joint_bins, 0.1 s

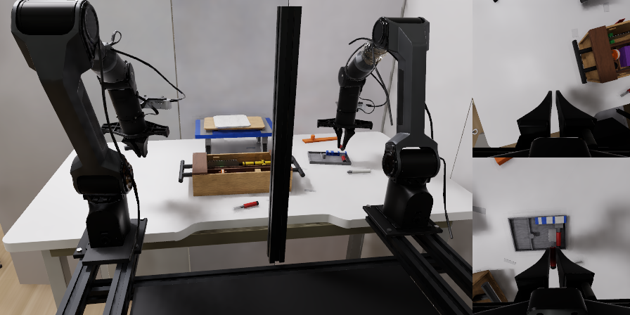R joints -1 110 -69 -4 46 14, 379 -324 64, 11 -3 -99, -23 -97 0, 10. L joints -6 67 -31 -6 38 13, 227 271 131, 33 -9 -94, -25 -97 0, 7. Camera -617 126 475, 91 -10 -40, -11 -99 0

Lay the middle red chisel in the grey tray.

128 129 129 128 126 128 0 128 128 128 128 128 128 15
